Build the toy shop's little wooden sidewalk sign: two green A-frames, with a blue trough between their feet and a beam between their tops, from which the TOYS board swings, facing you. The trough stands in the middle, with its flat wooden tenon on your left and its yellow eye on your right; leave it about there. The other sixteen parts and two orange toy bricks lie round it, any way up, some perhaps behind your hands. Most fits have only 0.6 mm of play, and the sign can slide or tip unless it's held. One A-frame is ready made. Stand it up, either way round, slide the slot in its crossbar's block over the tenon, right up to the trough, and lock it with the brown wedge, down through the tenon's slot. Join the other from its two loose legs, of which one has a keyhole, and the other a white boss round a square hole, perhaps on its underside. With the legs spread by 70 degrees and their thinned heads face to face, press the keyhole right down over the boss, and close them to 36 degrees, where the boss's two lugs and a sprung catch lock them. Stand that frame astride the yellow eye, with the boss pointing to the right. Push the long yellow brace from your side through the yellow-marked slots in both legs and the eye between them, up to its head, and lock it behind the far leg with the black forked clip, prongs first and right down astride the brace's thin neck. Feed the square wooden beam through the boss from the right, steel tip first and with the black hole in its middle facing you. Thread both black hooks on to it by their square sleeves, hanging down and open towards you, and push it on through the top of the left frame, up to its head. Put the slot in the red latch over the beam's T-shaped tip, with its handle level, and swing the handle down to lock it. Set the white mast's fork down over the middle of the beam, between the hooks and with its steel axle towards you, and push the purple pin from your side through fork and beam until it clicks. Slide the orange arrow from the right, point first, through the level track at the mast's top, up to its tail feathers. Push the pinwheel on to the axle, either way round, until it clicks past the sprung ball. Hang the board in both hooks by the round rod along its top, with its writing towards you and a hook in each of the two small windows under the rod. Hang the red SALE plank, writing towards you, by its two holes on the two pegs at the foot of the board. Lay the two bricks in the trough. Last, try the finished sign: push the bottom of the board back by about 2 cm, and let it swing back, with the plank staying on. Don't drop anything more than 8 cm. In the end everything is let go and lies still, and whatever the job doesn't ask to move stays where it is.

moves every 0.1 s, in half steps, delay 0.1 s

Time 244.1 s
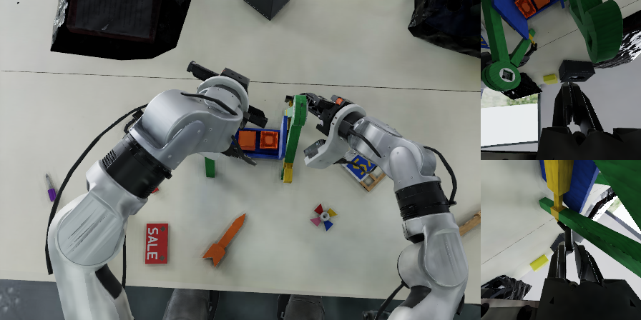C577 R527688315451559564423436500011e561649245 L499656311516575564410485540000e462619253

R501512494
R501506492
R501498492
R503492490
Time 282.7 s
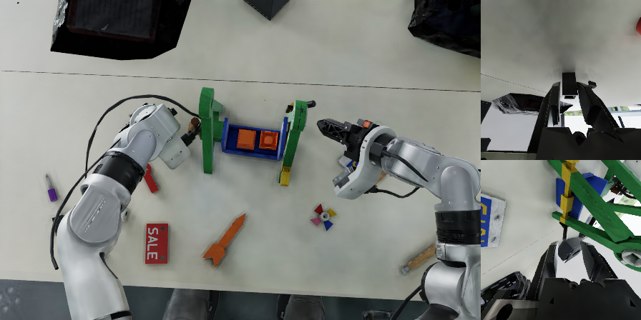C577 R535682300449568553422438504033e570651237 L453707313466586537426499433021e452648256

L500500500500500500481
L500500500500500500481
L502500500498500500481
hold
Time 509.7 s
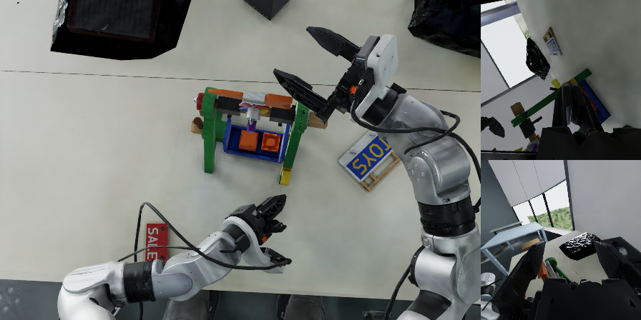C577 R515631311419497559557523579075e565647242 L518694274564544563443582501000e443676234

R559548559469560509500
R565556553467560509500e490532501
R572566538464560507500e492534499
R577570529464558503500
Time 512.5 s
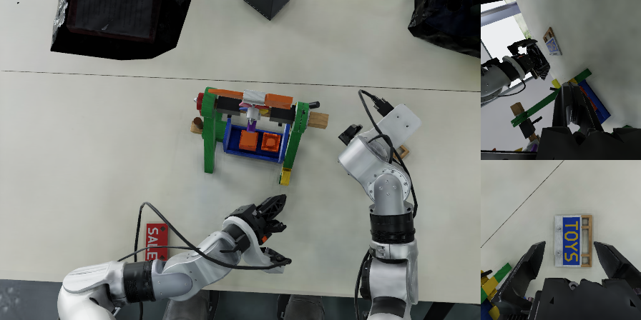C577 R560699299535587535568502427075e555669239 L518694274564544563443582501000e443676234

R504514502
R508528501498500500500
R510536503
R512534503
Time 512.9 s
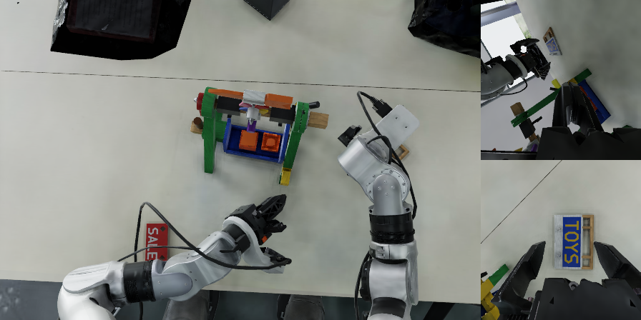C577 R561702299535587535569502428075e555669239 L518694274564544563443582501000e443676234

R510528505
R508518503
R506516501
R504512504
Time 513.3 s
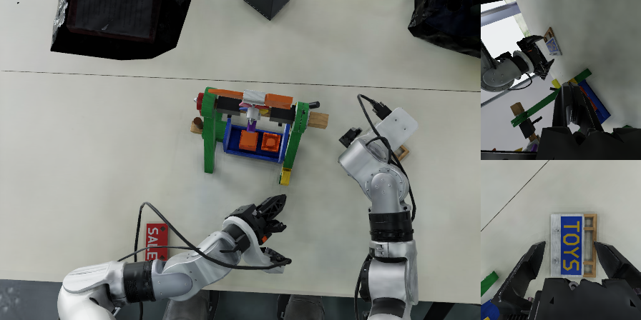C577 R562706300535587535569501427075e555670239 L518694274564544563443582501000e443676234

R506516503
R504518504
R505518506
R502510504
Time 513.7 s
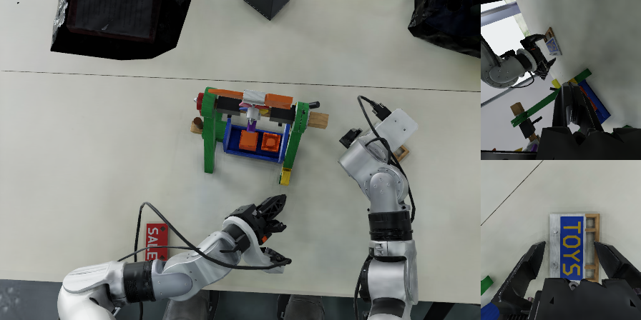C577 R563709300535587534569501427075e555670239 L518694274564544563443582501000e443676234

R502504504
hold
hold
hold
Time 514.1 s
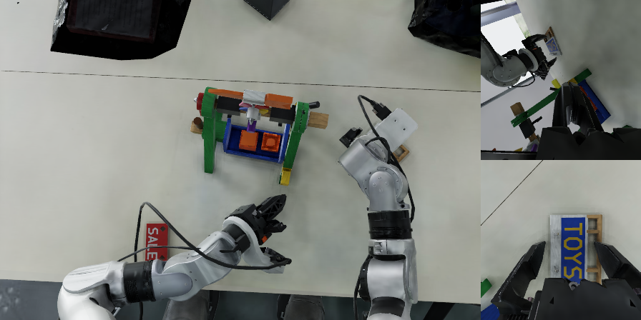C577 R563709301535587535569502427075e554669239 L518694274564544563443582501000e443676234

R500502498498500500460
R500502498498500500460
R502502498498500500460
R500502498498500500460
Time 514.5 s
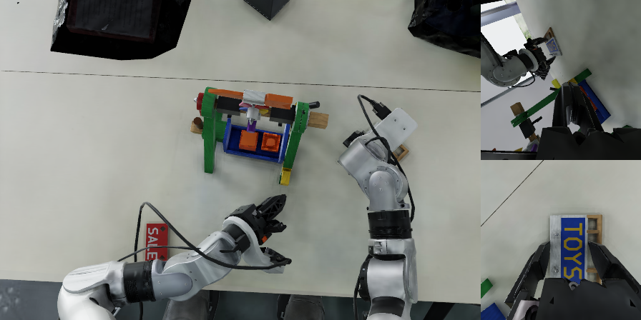C577 R563709301535587535569502427057e554669239 L518694274564544563443582501000e443676234

R500502498500500500460
R500502498500500500460
hold
hold
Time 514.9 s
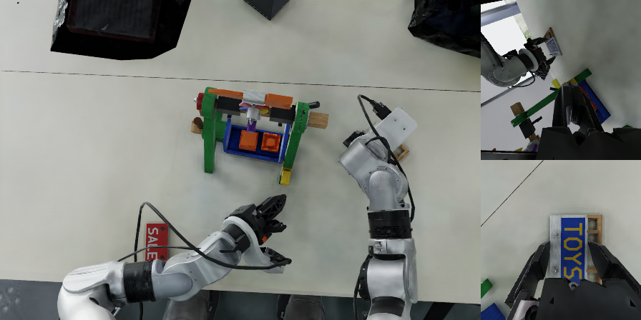C577 R563709301535587535569502427057e554669239 L518694274564544563443582501000e443676234

hold
hold
R498472496 L462492505492494497500
R495444492 L425484511483490491500
R519422490513496487490 L398470509481492490500
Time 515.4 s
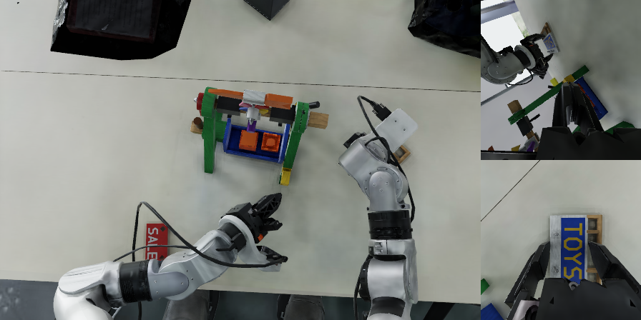C577 R563708300536587533569499427057e555670238 L514694275562545564442582498000e440674233

R545414490528492473490 L402460505485498487500
R561410483536486457490 L402454507493500487500
R557404481540482450490 L405452512497502484500
R538402477539474446490 L409444520500504482500
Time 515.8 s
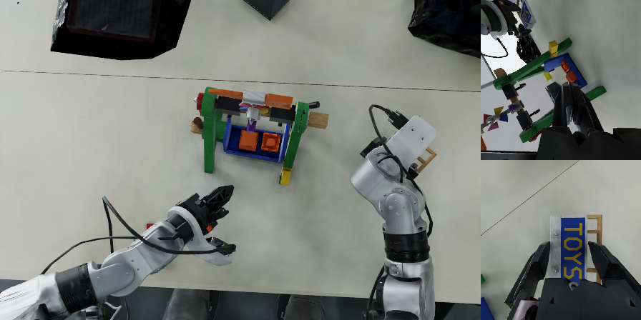C577 R571697295548576544572495430057e562671231 L494690277561548563445583490000e426658227

R520406472535468445490 L410440526502504480500
R491418471527462445490 L442456521503502484500
R477428470523458446490e527500445 L475476512501500488500
R460454473512454449490e520500452 L499490506499500492500
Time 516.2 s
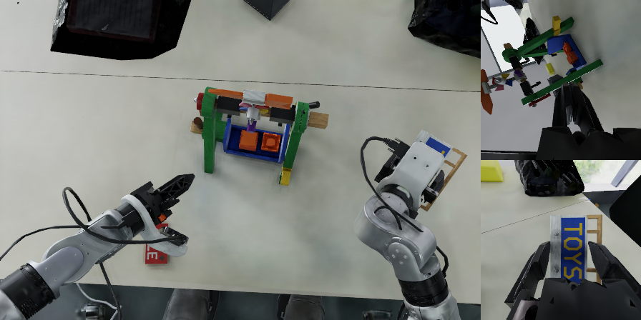C577 R574684288558549565580480444057e570672220 L480682280567542561452587492000e421642222

R454470476504454449490 L492498505
R454496484492454451490 L492498505
R455524486480456452490 L493498507
R463542491472460452490 L494500505
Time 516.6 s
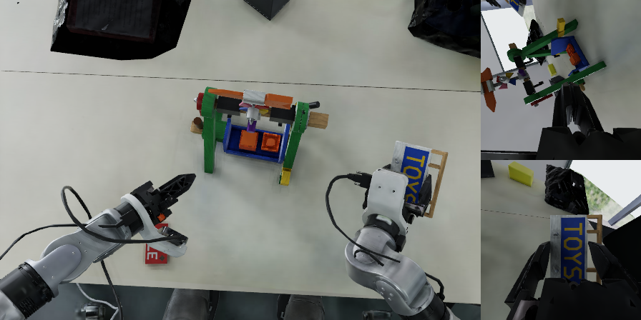C577 R566682283549535580583454468057e573671214 L481681280568541561454589492000e421642222

R471550494468464451490 L496500502
R482536498473468446490
R490526499479470442490e499494516
R486494499495468440490e505486512
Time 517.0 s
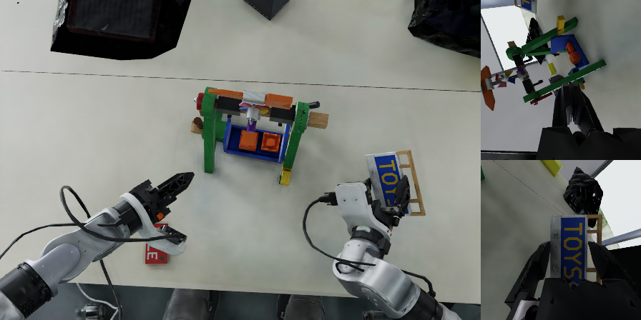C577 R560691282541536584569428497057e574668215 L480681281568541561454589491000e421642222

R478466502507464441490
R454440500522456452490
R435432496527450462490
R405436492528442475490
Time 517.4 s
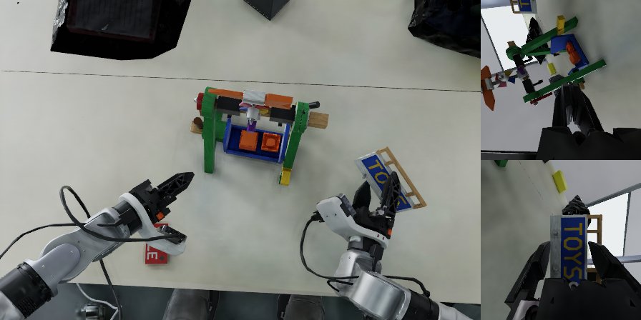C577 R555686281530520593541409507057e576664217 L480681281568541561454588491000e421642221

R383442494527438486490
R372468503519442490490
R375488513513450489490
R389508520507462485490
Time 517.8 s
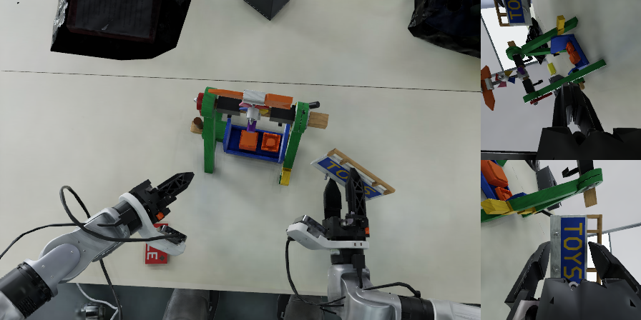C577 R535678280496505600530405506057e575660223 L480681281568541561454588491000e421642221

R408516526506472481490
R416518527506478479490
R418516529506480477490
R418510527508484475490
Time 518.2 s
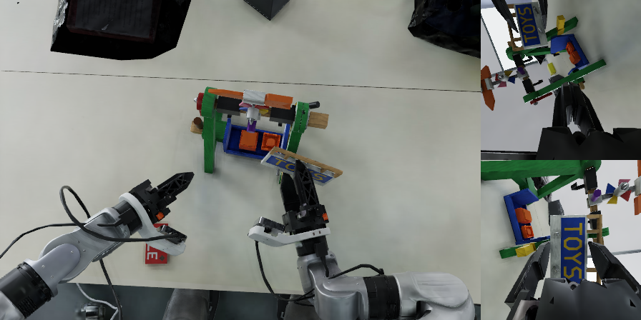C577 R516681284476504597519402509057e566663234 L480681281567541561454588491000e421642221

R416506525508486475490
R426500529510488477490
R441496535510492479490
R472494549507496489490
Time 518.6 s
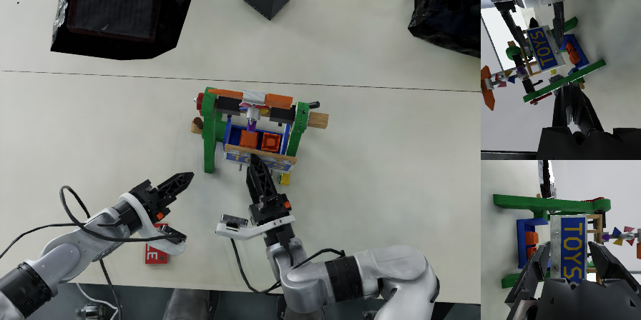C577 R501683287467505594504400507057e555664242 L480681281567541561454588491000e421642221

R491494557506500497490
R504490548
R499488532
R496484518
